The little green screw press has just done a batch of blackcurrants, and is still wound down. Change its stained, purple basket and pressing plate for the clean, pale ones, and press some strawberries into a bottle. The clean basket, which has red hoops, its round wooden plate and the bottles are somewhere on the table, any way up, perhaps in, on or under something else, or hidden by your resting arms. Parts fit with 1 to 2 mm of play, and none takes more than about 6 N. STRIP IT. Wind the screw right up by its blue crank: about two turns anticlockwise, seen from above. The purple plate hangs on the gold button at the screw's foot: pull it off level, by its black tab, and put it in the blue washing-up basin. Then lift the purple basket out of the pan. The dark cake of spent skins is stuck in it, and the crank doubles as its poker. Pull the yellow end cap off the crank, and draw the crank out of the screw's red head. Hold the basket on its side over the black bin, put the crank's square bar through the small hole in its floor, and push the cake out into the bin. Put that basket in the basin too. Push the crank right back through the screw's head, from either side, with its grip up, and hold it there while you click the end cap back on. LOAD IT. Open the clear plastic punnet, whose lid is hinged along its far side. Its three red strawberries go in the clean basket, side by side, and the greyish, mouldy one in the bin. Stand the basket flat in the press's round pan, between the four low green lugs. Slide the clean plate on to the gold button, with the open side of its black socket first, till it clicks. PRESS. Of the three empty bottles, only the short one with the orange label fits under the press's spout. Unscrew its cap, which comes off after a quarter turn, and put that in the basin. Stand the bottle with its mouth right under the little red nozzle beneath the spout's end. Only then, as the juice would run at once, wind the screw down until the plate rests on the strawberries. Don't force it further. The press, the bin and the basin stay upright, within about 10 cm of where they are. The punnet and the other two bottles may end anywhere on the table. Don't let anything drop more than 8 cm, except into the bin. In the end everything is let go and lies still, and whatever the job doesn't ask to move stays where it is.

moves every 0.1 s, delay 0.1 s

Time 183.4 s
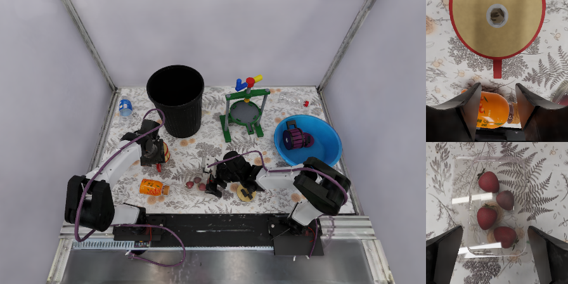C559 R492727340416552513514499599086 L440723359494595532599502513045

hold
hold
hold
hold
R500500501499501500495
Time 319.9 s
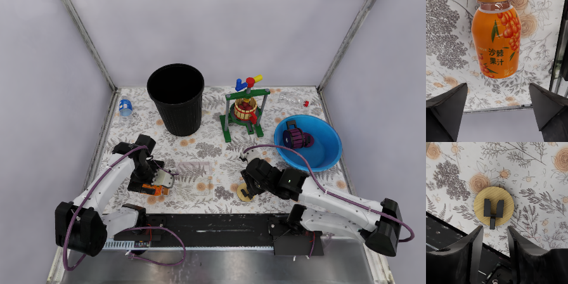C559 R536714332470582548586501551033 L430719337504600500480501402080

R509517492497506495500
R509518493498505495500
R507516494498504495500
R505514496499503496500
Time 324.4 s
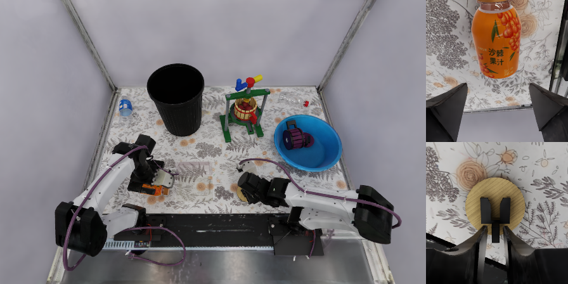C559 R536732330478585547589498546016 L430719337504600500480501402080

R499500499499499500491
R499500499499499500491
R499500499499499500491
hold
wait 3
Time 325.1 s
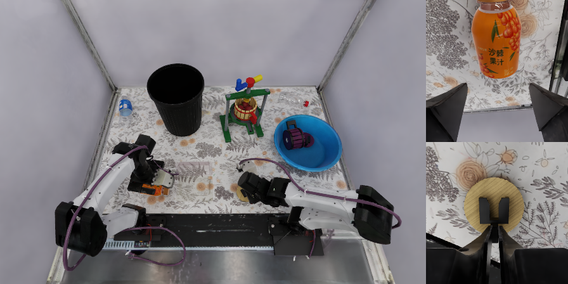C559 R536733330478585547589498546010 L430719337504600500480501402080

R498491503
R497482507
R493480520500498500491
R489481534502497499491
R491488534502497498491
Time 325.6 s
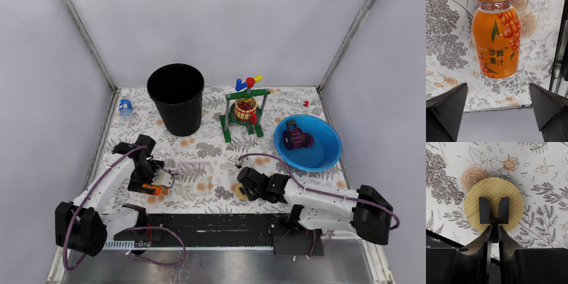C559 R534729335477586545589499546010 L430719337504600500480501402080

R488492537502495499491
R483491540503493501491
R480489542504493502491
R478489546505493503491
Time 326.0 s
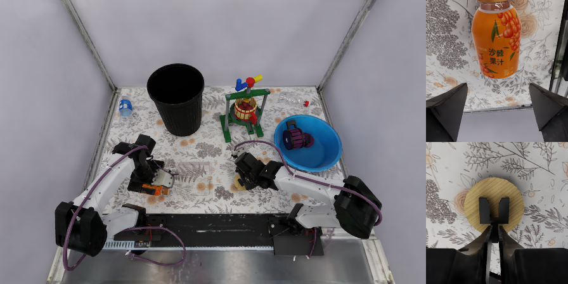C559 R533729343480589542588497548010 L430719337504600500480501402080

R478489543506493503491
R481489541505494503491
R484489533505495502491
R486492527505496502491
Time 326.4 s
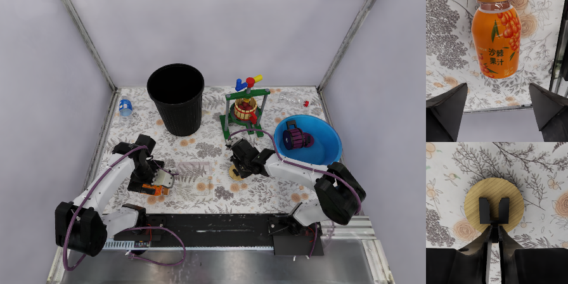C559 R528729355477589540585498553010 L430719337504600500480501402080

R489496522505497502491
R491498520505498502491
R492498519505499502491
R492496518505500502491
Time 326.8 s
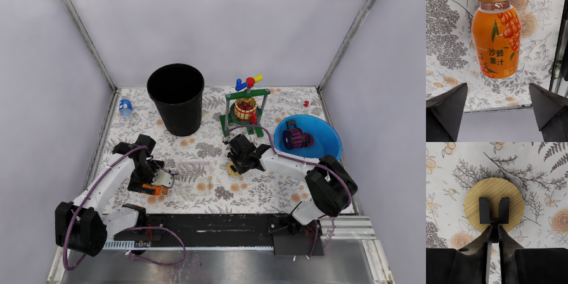C559 R527732359476589539583498555010 L430719337504600500480501402080

R491495517505500503491
R492497515505500503491
R494500513504501502491
R495501512504501502491
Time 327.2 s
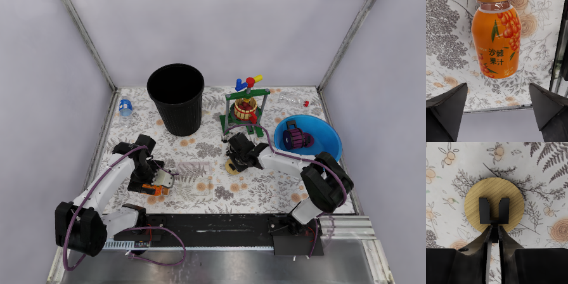C559 R525732362474588541583498556010 L430719337504600500480501402080

R497500509503501501491
R498499507503501500491
R500498505
R500498505
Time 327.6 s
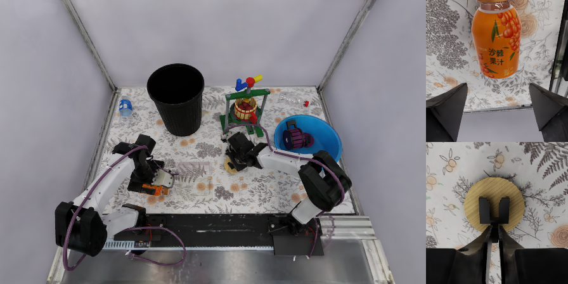C559 R524733363473587542583499556010 L430719337504600500480501402080

R500498505
R500498505
R500498505
R500498504
R501498504
R501498504
R501498503
R500498503
R500499501
hold
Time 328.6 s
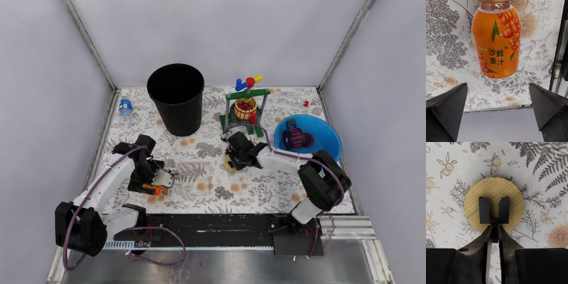C559 R524733364475586543583497555010 L430719337504600500480501402080

hold
hold
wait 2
R499499499499499501527
R499499499499499501527
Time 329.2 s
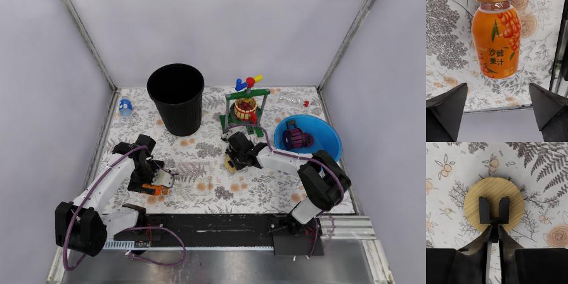C559 R524732364475586544584496555011 L430719337504600500480501402080

R499499499499499501524
R499499499
R498499499
R498499499
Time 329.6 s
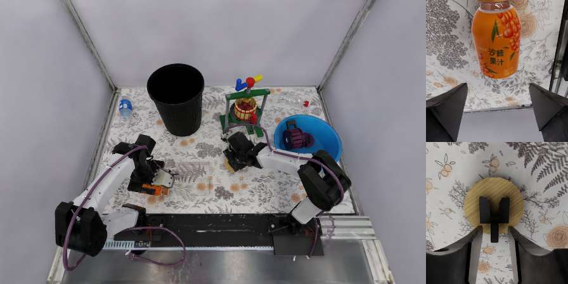C559 R524732364475586544583496555035 L430719337504600500480501402080

R499499499
R503493494506500505500
R507487489512500509500
R508487488518500513500
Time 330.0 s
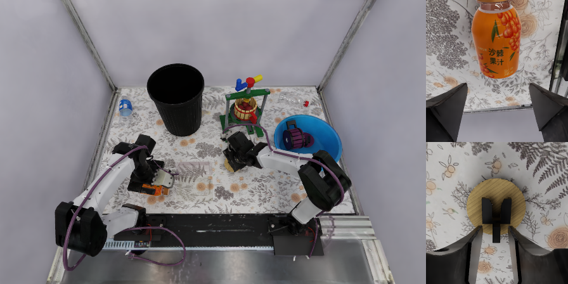C559 R525732363472584546583498556035 L430719337504600500480501402080

R506487492521501515500
R500491500523501516500
R498496503524502516500
R498496505525502516500
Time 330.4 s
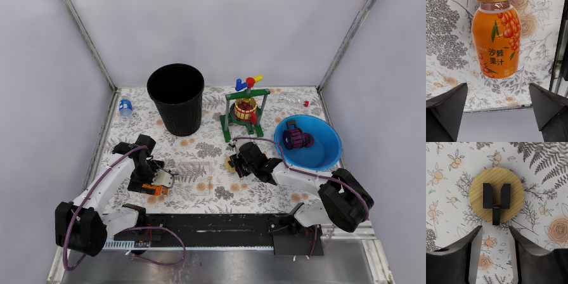C559 R527730359461571559583499556035 L430719337504600500480501402080

R497492507527502518500
R495486509528502519500
R495483510529502520500
R494480511523502516500
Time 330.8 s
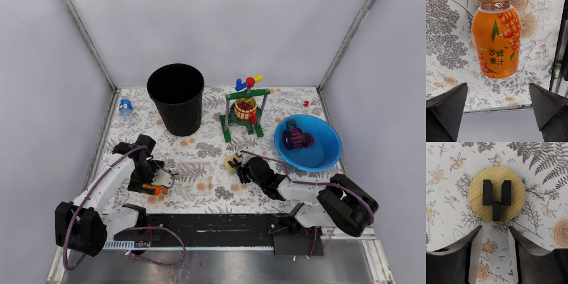C559 R528732358452552571582499557035 L430719337504600500480501402080

R495481510517503512500
R496479510512503509500
R498484506508502506500
R503495501504502503500
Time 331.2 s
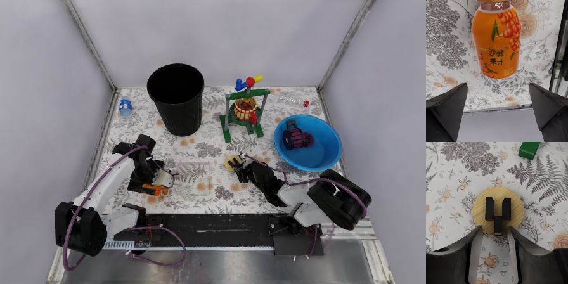C559 R526728360448538577583500556035 L430719337504600500480501402080

R505500499502502501500
R505501499
R503502499
hold
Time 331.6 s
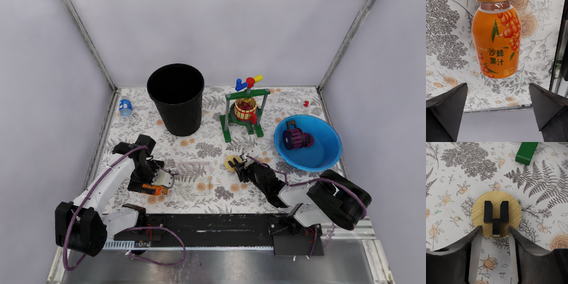C559 R527727360449536578584499555035 L430719337504600500480501402080

hold
R500502499
R500502499
R500502499
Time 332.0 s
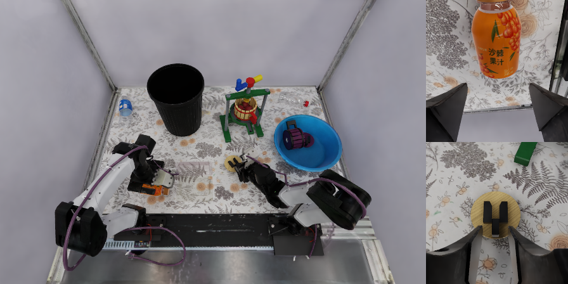C559 R527727360449535579584499554035 L430719337504600500480501402080

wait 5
R499504501
R498506503
R497506504
R494502506
R492496509503500503500
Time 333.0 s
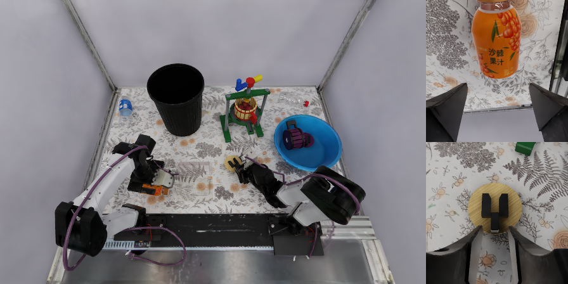C559 R527732360451540577584498554035 L430719337504600500480501402080

R491495510504500504500
R491491510504500504500
R491487509505500505500
R492485508504500504500
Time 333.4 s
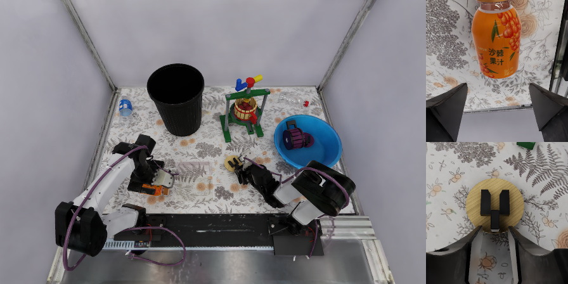C559 R527734360451541577584498554035 L430719337504600500480501402080

R493486508504500504500
R493487508504500504500
R493487508504500504500
R494488507503500503500
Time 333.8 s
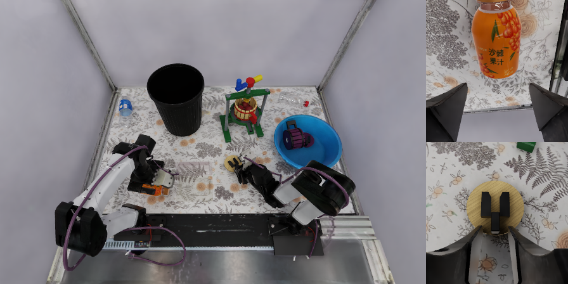C559 R526733361450539578584498554035 L430719337504600500480501402080

R495491505502500502500
R498495502
hold
hold
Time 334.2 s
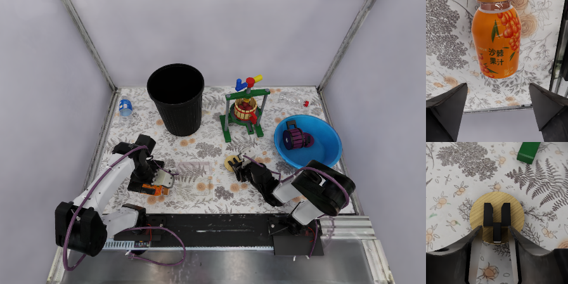C559 R525731362450536578584499554035 L430719337504600500480501402080

hold
R501503499
R501504499
R501504499
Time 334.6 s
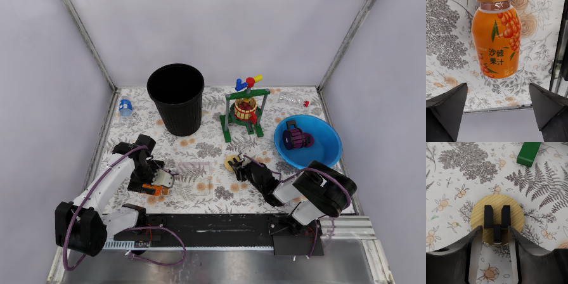C559 R525730362449535579584499554035 L430719337504600500480501402080

R501504498
R501503498
R500502499
hold
hold
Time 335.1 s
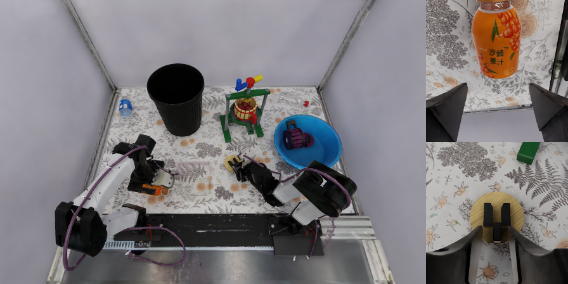C559 R525731362450537578584499554035 L430719337504600500480501402080

hold
R500500501501500501464
R500500500501500501464
R500499500501499501476
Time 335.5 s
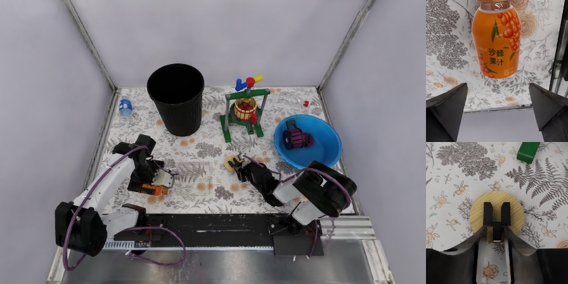C559 R525731362450537578584499554009 L430719337504600500480501402080

R499499500501499501491
R500500500500499501491
R500500500500499501491
hold
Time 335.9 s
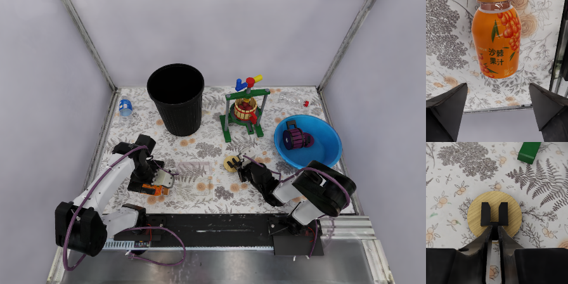C559 R524731362449537578583499555010 L430719337504600500480501402080

hold
hold
hold
hold
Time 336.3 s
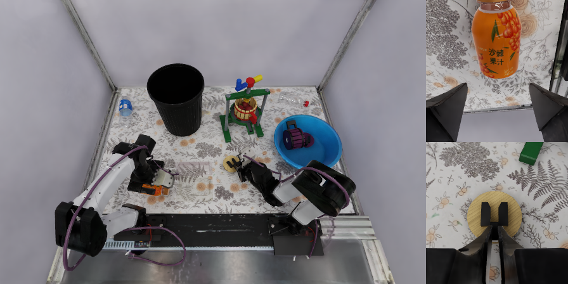C559 R524731362448536578583500556010 L430719337504600500480501402080

hold
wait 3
R500490500
R500480500
R503459501500503499491
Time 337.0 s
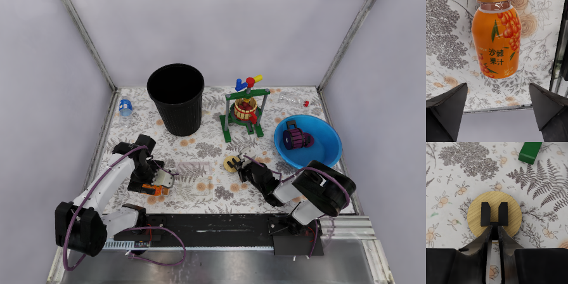C559 R525730362448536578583500556010 L430719337504600500480501402080

R505443503500506499491
R511436505498511497491
R519442504494515495491
R526456501489517491491
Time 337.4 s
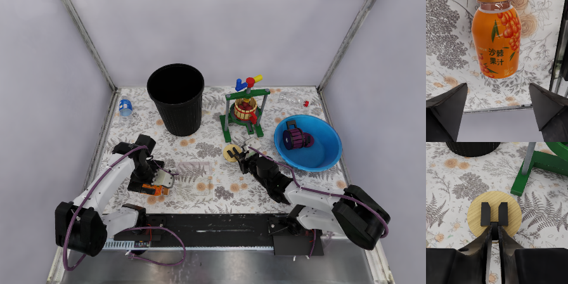C559 R525704365451525583586501551010 L430719337504600500480501402080

R529462499487519491491
R530459499488519491491
R531453498490520493491
R530447498491520494491
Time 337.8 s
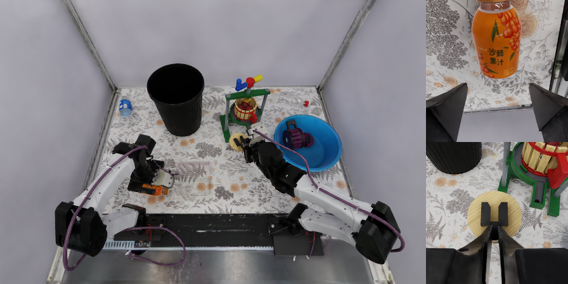C559 R530687368465532588593499537010 L430719337504600500480501402080

R531445498492520495491
R530456503493517496491
R530469508493514495491
R529487512493510495491
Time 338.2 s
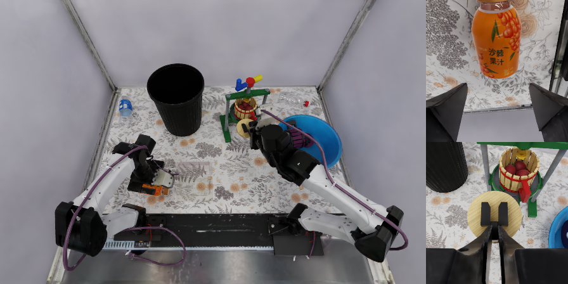C559 R535668370477533592597500524010 L430719337504600500480501402080

R527493517493507495491
R517497520495503497491
R506498522497500498491
R497500524498498499491
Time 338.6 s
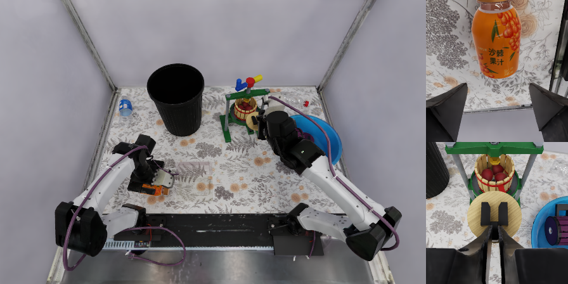C559 R543668377487539591599498515010 L430719337504600500480501402080

R492500526
R491498525502497502491
R491496523504498502491
R493492515504498503491
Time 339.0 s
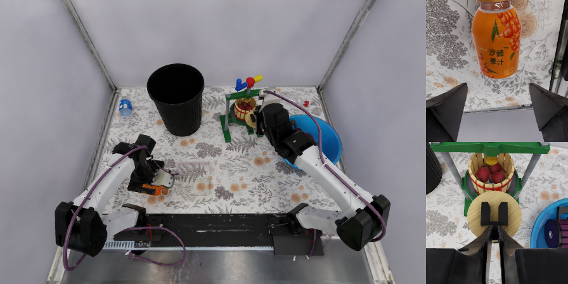C559 R542673384486542589599496517010 L430719337504600500480501402080

R494495512504499502491
R496500510503499502491
R497503510
R498505507
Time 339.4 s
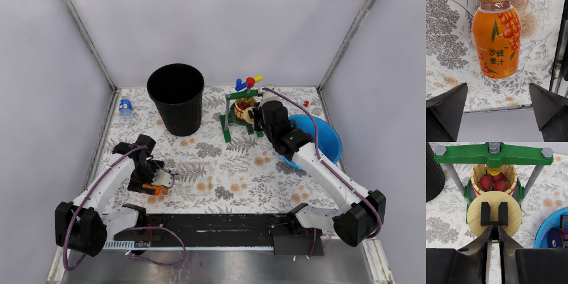C559 R541673388485539591598498517010 L430719337504600500480501402080

R497507506
R497505505
R498506505
R498507506
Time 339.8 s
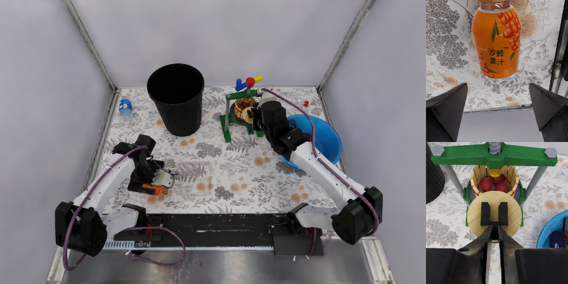C559 R540675389484539591598498518010 L430719337504600500480501402080

R499508506
R499506505
R499503503
hold
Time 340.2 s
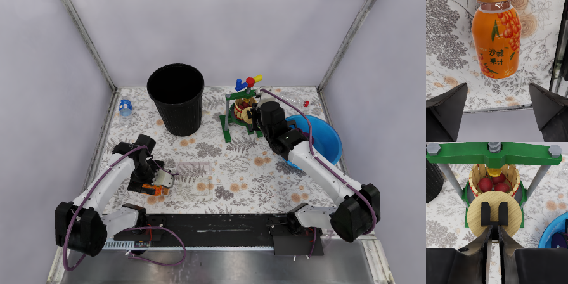C559 R540678391485540591598498518010 L430719337504600500480501402080

hold
hold
hold
hold
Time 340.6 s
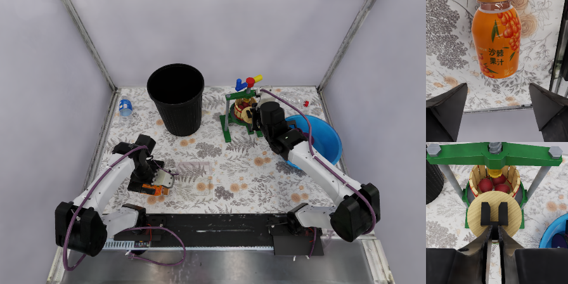C559 R540677391484539591598498518010 L430719337504600500480501402080

R499502500
R499504501501500500491
R499506502
R499507502502500500491
R499504502
hold
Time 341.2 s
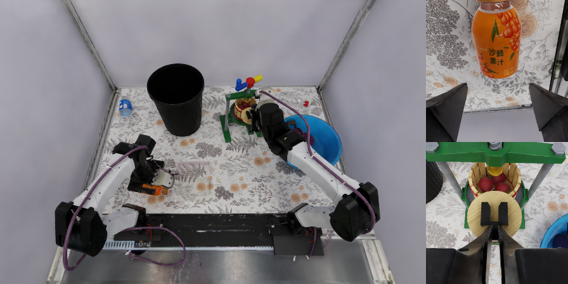C559 R540679391484538591598498518010 L430719337504600500480501402080

R499500503
R499500506
R498500509
R498499511
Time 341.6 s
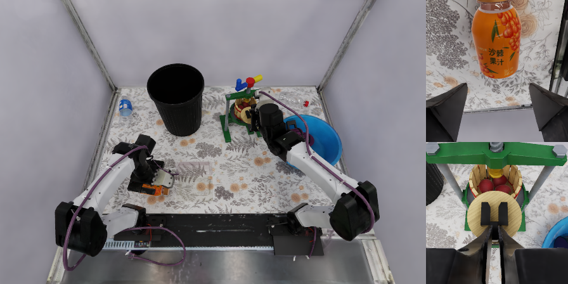C559 R540680393484537592598498518010 L430719337504600500480501402080

R498499511
R498499511
R498499510
R498499510
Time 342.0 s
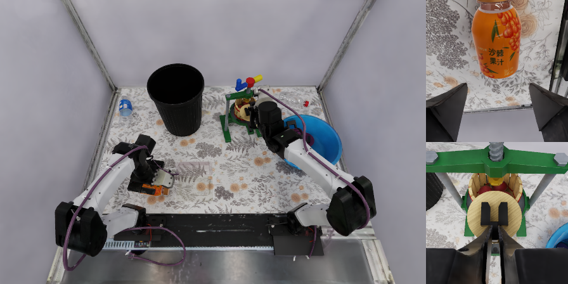C559 R539680396484536592598498518010 L430719337504600500480501402080

R499499507
R499499507
R499499507
R499499507
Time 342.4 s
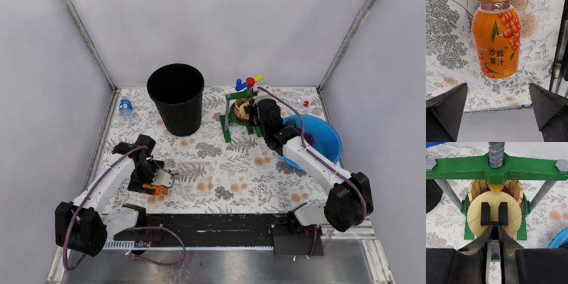C559 R538680398484536592598499518010 L430719337504600500480501402080

R499499505
hold
hold
hold
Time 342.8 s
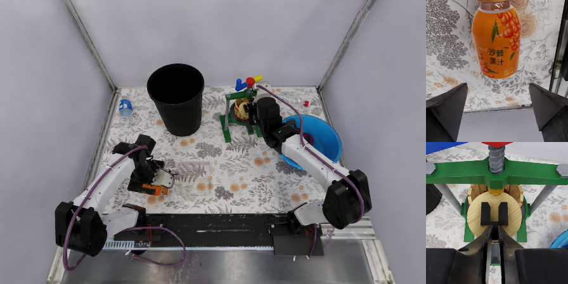C559 R538680400484536592598498518010 L430719337504600500480501402080

hold
hold
R501500498
R501500498
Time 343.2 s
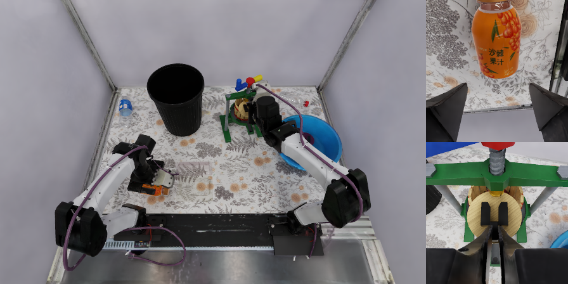C559 R538680400484537592598498518010 L430719337504600500480501402080

hold
hold
R501497500
R501495501
R501493502
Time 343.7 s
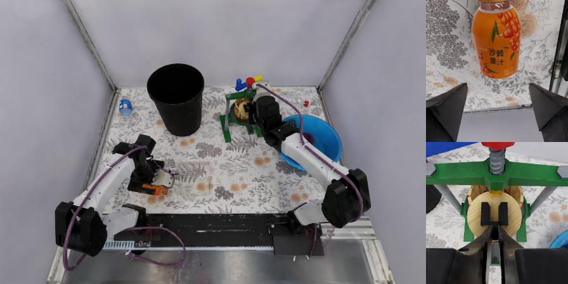C559 R538680400484538591598498518010 L430719337504600500480501402080

R500490504
R499491504
R499493504
R498496505
